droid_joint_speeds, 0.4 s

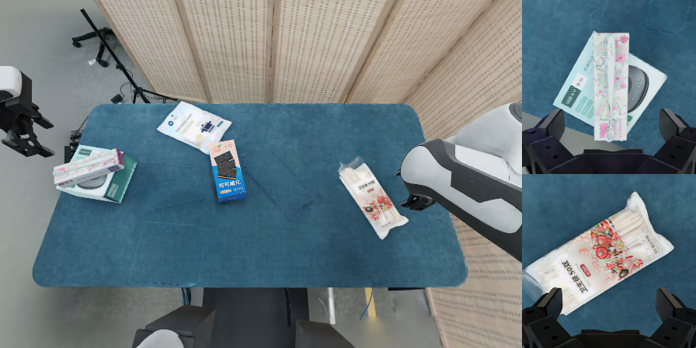R joints -21 7 6 -129 -1 136 32, 518 -382 173, 0 0 -100, -100 2 0, 85. L joints 28 12 5 -106 -1 118 51, 514 583 274, 0 0 -100, -88 -47 0, 85. Camera 276 -4 766, 38 4 -92, 11 -99 0

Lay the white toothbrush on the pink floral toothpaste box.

done
